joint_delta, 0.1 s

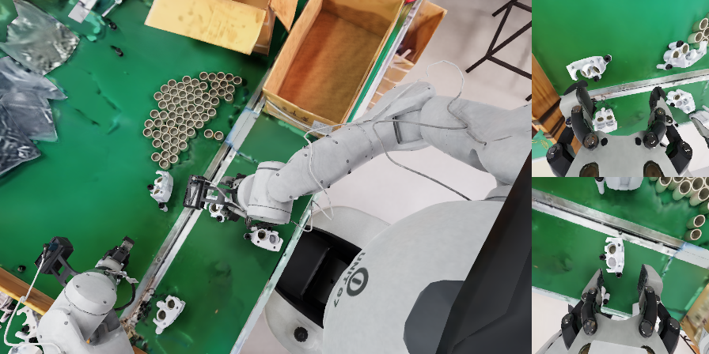R joints -54 -65 27 -106 -62 42 74, 378 -23 105, 43 17 -89, 38 -93 0, 62. L joints 43 -53 -43 -84 28 25 -66, 509 230 131, 32 -15 -93, -6 -99 14, 95. Camera 239 22 926, 11 -17 -98, -85 -53 0

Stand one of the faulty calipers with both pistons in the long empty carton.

R482484501550514476450494 L500500500500500500500499
